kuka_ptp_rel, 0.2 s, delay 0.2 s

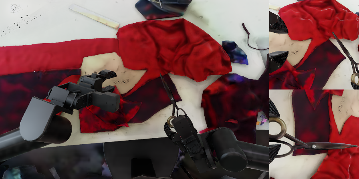R joints -16 -63 63 -152 -92 39 -74, 199 -116 98, 42 16 -89, 49 -87 7, 59. L joints -26 69 -37 -151 -4 52 -59, 356 142 220, 29 -42 -86, -91 15 -38, 40. Camera 261 57 1010, 8 0 -100, 0 -100 0

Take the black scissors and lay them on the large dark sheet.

R: PTP_REL {A1 -6.14, A2 2.23, A3 1.73, A4 0.88, A5 10.45, A6 9.13, A7 13.72}
R: GRIP(18.7)
L: GRIP(41.0)
